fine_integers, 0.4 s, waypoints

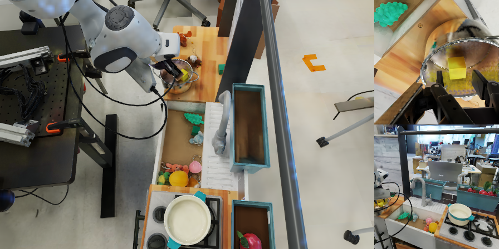R 643 109 81, 35 23 -91, -60 80 -3, 40. Camera 647 -460 779, 3 45 -89, 100 -8 -1
64257,10889,8100,-8708,25762,1554,4020

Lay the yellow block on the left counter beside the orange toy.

63746,12491,9404,-9291,25113,1707,3981
